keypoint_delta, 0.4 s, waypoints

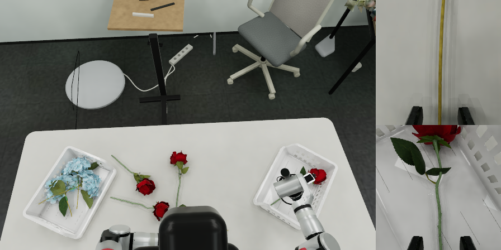R 505 1299 320, 38 91 15, 46 -4 -88, 36. L 42 1386 153, 23 93 30, -5 32 -95, 35. Camera 1417, 0 89 46, 100 0 0

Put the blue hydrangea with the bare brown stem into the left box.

R500500500 L500500500502489533498512467
